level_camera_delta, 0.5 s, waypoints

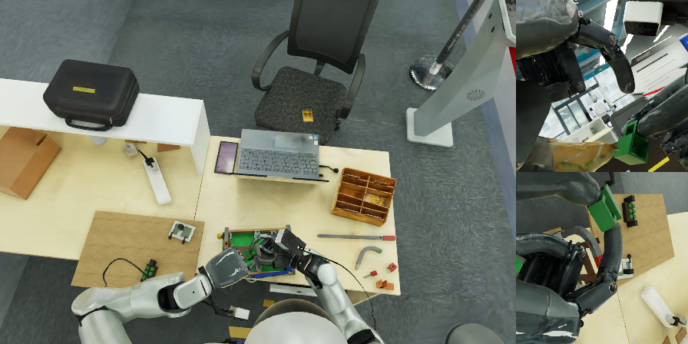R -1 1029 259, -95 1 -32, -32 8 95, 19, tips 28 113 124, 18 139 134, 2 107 74, -19 110 78, -39 109 74. L -21 1004 222, 26 77 58, -75 54 -38, 46, tips 55 -105 119, 61 -158 129, 28 -105 68, 7 -114 72, -12 -119 68. Camera 1320, 1 89 46, 100 -1 0

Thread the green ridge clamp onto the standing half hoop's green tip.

R497499489498496503481t500500500i500500500r500500500 L498499501501500500505t500500500i500501500r500500500
